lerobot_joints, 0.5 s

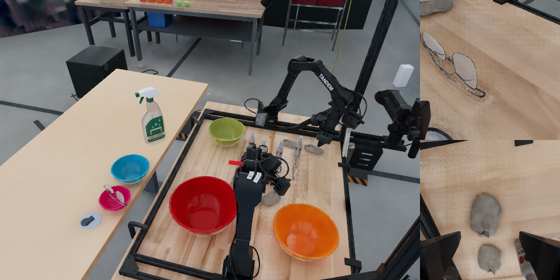R joints 59 105 73 -67 3 160, -246 -305 81, 17 -4 -99, 17 99 -1, 78. L joints 5 108 52 23 44 26, -85 4 112, -65 -64 -41, -70 71 -1, 79. Camera -33 887 981, 21 -74 -64, -96 -27 0
{"right_j1.pos": 59.4, "right_j2.pos": 105.2, "right_j3.pos": 72.9, "right_j4.pos": -67.0, "right_j5.pos": 3.1, "right_j6.pos": 159.7, "right_grip.pos": 98, "left_j1.pos": 4.8, "left_j2.pos": 108.1, "left_j3.pos": 51.7, "left_j4.pos": 22.7, "left_j5.pos": 44.1, "left_j6.pos": 26.3, "left_grip.pos": 99}

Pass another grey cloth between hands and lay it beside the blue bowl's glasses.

{"right_j1.pos": 60.0, "right_j2.pos": 112.1, "right_j3.pos": 77.6, "right_j4.pos": -69.6, "right_j5.pos": 1.9, "right_j6.pos": 172.1, "right_grip.pos": 100, "left_j1.pos": 4.8, "left_j2.pos": 108.1, "left_j3.pos": 51.7, "left_j4.pos": 22.7, "left_j5.pos": 44.1, "left_j6.pos": 26.3, "left_grip.pos": 100}
